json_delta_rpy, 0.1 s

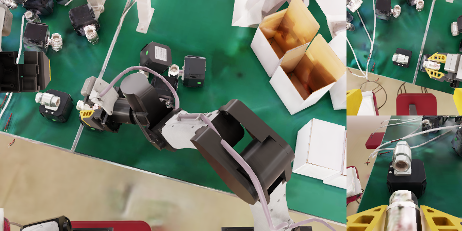R 310 189 89, 24 90 -36, 96 -26 -3, 29. L 282 271 323, 48 -1 -88, 0 -100 1, 91. Camera -11 4 864, 36 -2 -93, -1 -100 2

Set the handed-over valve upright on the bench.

{"right": {"position": {"x": -0.3, "y": -0.2, "z": 0.0}, "grip": 0.13}}
